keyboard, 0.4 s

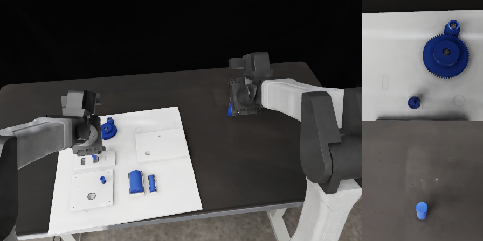R 170 619 611, -10 72 69, 99 1 13, 31. L -249 656 491, -13 80 59, 98 4 17, 9. Camera 707, 0 73 68, 100 1 0

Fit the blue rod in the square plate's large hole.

R> a1 L> x9
